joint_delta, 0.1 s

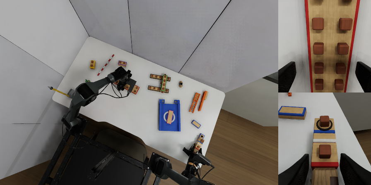R joints -88 122 -19 -71 -63 -10, 197 -513 30, 84 -16 -52, -18 -98 1, 45. L joints -24 130 -94 0 58 69, 409 139 31, 2 0 -100, -100 5 -2, 89. Camera 153 -96 1151, 20 10 -97, 42 -91 0

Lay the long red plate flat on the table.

R500500500500500500501 L500509513500486500501
